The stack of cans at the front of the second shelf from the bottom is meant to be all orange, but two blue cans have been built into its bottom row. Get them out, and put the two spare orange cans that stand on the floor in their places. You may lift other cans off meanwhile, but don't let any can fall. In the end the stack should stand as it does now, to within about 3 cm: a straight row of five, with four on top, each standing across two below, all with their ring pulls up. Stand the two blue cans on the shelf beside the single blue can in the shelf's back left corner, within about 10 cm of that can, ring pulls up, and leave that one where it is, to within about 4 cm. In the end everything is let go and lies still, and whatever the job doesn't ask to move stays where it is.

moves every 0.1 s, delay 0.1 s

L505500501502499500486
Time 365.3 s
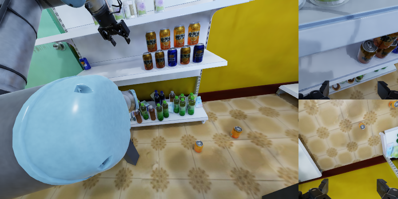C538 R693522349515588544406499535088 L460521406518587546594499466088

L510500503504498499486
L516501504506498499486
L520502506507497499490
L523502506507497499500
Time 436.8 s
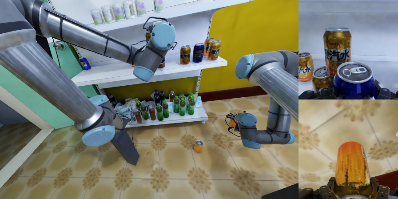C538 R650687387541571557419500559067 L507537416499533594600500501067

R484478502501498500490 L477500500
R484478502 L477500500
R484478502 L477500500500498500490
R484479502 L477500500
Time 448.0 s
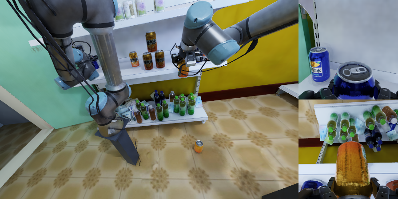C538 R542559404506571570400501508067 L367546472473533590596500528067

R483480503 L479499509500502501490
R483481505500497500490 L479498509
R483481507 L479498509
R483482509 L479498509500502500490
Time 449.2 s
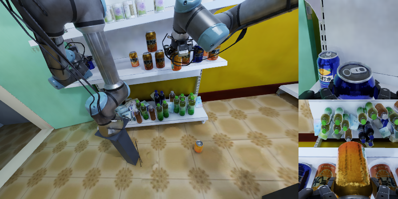C538 R533549409502571570400500503067 L354546478476533591597500525067

R496496512 L489499505501501500490
R496496511 L490499505
R497496511 L491499504
R497497510 L492498504
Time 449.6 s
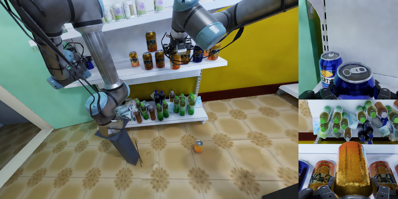C538 R532548412502571570400500503067 L351546479477533591597500525067

R497497509 L493498503
R498497508 L493499503500501500490
R498497507 L494499503
R498498505 L495499502
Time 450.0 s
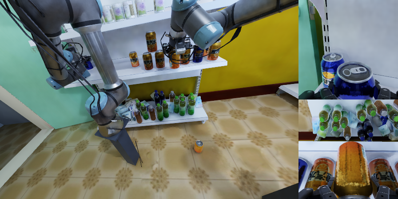C538 R531547414502571570400500503067 L350546480477533592597500524067

R498498505 L496499502
R499499505 L496499502
R499499505 L496499502
R499499505 L496499502
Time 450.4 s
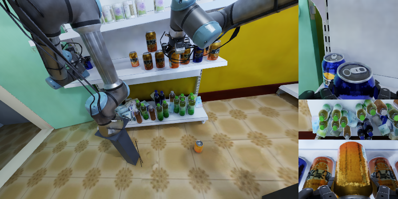C538 R531547415502571570400500503067 L349546480477533592597500524067

R499499504 L496499502
R499498504 L496499502
R499498504 L496499502
R499498504 L496499502
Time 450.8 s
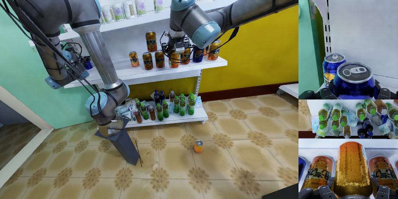C538 R531547416502571570400500503067 L348546481477533592597500524067

R499499505 L496499502
R499499505 L497499502
R499499505 L497499502
R499499504 L497499502500501500490
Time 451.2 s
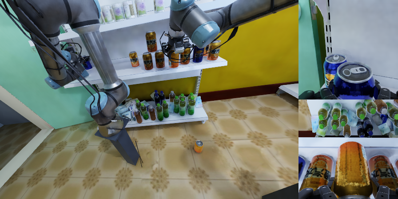C538 R531547417502571570400500503067 L347546481477533592597500524067

R499499503 L498499501
R500499502 L498499501
hold
hold
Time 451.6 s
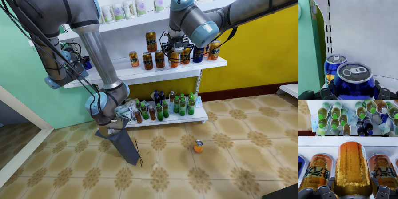C538 R530547418502571570400500503067 L346545481478533592597500523067

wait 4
R500500505 L502502502
R500501509 L504503505
R500502514 L506504507
R500502517 L508505509
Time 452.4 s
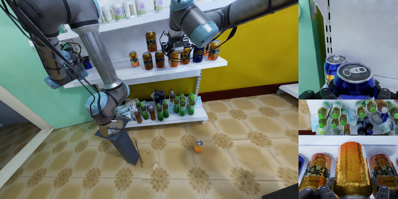C538 R531547419502571570400500503067 L346546482478533592597500523067

R500502518 L508505509
R500502517 L507505509
R501502516 L507505509
R501503515 L506504508
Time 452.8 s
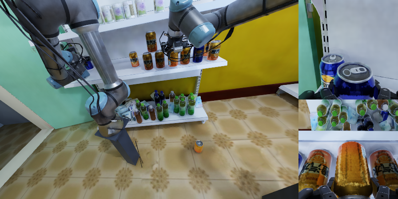C538 R531547423502571570400500503067 L348547484478533592597500523067

R501503513 L506504507
R500502512 L505503507
R500502511 L505503506
R500501508 L503502505
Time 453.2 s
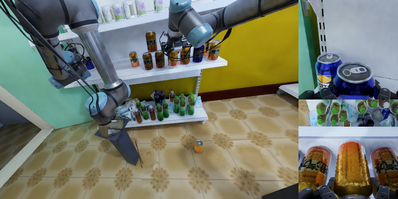C538 R531548427502571570400500503067 L349548486478533592597500523067

R500502507 L503502504
R500502506 L502502504
R500502506 L502502503
R500502506 L502502503
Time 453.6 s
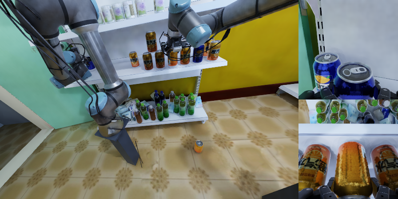C538 R531548428502571570400500503067 L350548487478533592597500523067

R500502506 L501502503
R500502506 L501502503
R500502505 L501502503
R500501504 L501502502
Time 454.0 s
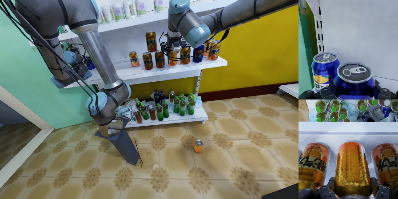C538 R531548430502571570400500503067 L350549487478533592597500523067

R500502504 L501502502
R500502503 L501501502
R500502503 L500501502
R500503503 L500502503
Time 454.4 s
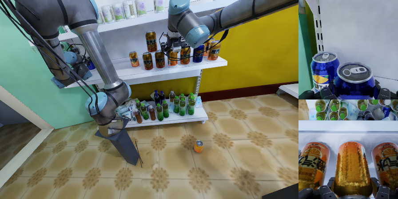C538 R531549431502571570400500503067 L350549488478533592597500523067

R500503503 L500502503
R500503503 L500502503
R501503504 L500502502
R500503504 L500502502
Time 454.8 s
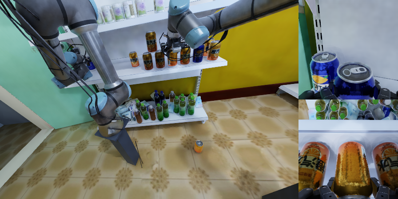C538 R531549431502571570400500503067 L350550488478533592597500523067

R500502504 L500502502
R500502503 L500501502
R500501502
hold
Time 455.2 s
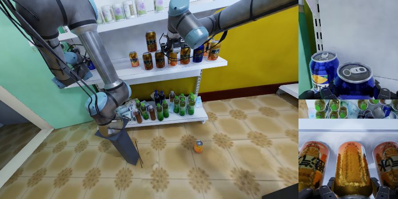C538 R531550432502571570400500503067 L350550489478533592597500523067

hold
hold
R500500500500500500514 L501500500500500500514
R500500500500500500505 L501500500500500500508
R500500500500500500505 L501500500500500500508
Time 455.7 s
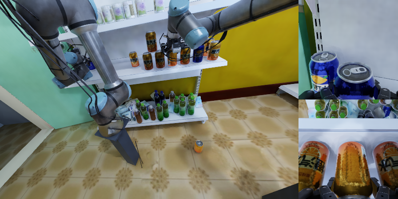C538 R531550433502571570400500503067 L350550489478533592597500523067

R500500500500500500505 L500500500500500500508
R500494493 L502495492
R500488487 L504491485
R500479477 L506484474
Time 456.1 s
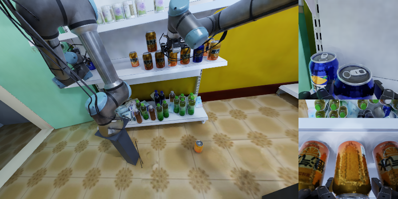C538 R531550433502571571400500503072 L350550489478533592597500523074

R499470468 L508478465
R499471469 L509479466
R500474472 L509481469
R500479477 L511485474
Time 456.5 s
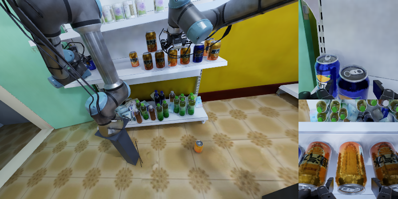C538 R531544427502571571400500503072 L352545482478533592597500523074

R500482480 L512489478
R500485481 L515493481500499500500
R500487481 L517496484
R501491481 L519499487
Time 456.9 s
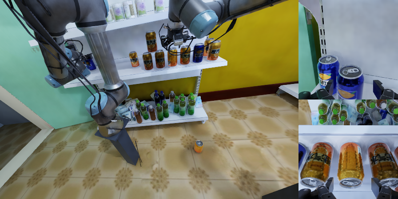C538 R531539422502571571400500503072 L355542476478533592597500523074

R501495481 L521501488500498500500
R502500482 L522503490
R502505483 L523503490
R503510485 L523503491500498500500
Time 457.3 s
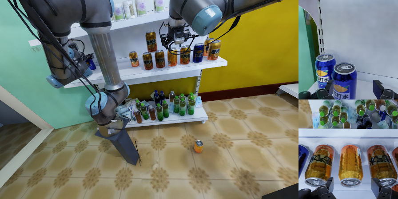C538 R531538418502571570400500503072 L360542473477533592597500525074

R503513486 L523504491
R503516488500501499500 L523504491500498500500
R503517488 L523504491500498500500
R503518489 L524504491500497500500
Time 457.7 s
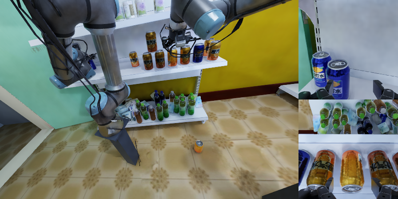C538 R532541415502571570400500503072 L365542471475532591597500526074

R503518489 L524504492
R503518489501501500500 L524504492
R503518489 L523504492500498500500
R503518489 L523504491
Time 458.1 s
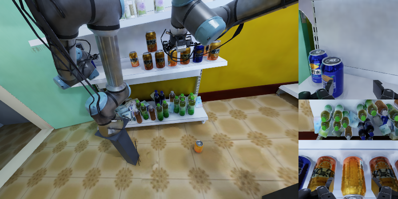C538 R532545413503571570400500504072 L371543469474532591596500528074

R503518489 L523503491500498500500
R503519490500501500500 L523503491
R503519490 L523503491500498500500
R503519490 L523503491500498500500
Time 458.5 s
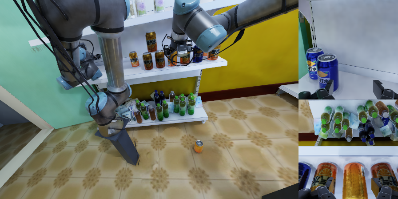C538 R533550410503571571400500505072 L376543467472532590596500529074

R503519490 L523503491499498499500
R503519489500501500500 L523503491499498499500
R503519489 L523504491499498499500
R504519489 L523504491500498500500
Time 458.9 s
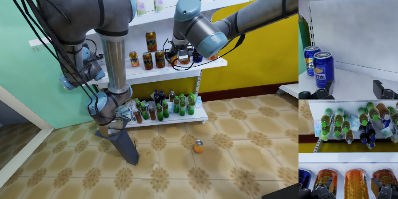C538 R534554408504571571400500505072 L382544465471533590595500531074

R504519490 L523503490500498500500
R504519490500501500500 L523503490
R503519490 L523502489500498500500
R503519490 L522502489
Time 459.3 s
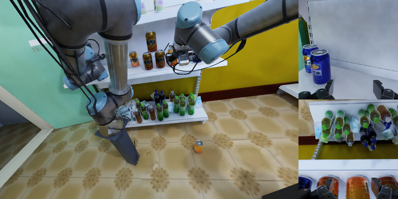C538 R535558406504571571400500506072 L387544463469532589595500532074

R503520490 L522502489500497500500
R503521490500501500500 L522502489
R503521490 L522502490
R504521490500501500516 L522501490500498500500
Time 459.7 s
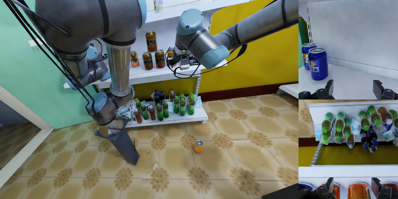C538 R535563404505570571400500506072 L392545460468532589594500534074

R504521490500501500516 L522501490500498499500
R504521490499501500516 L522501489
R504521489499501500516 L522501488499498499500
R504521489 L522500488499498500500
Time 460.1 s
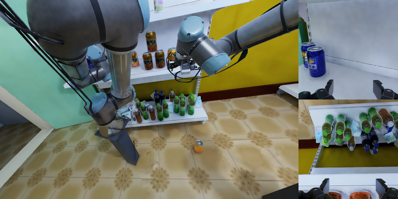C538 R536567402505570571400500507086 L398544458466532588593500536074

R504521489 L522500488499497500500
R503520490 L522500488
R503520490500501499500 L522500488
R503521490 L522500488500498500500
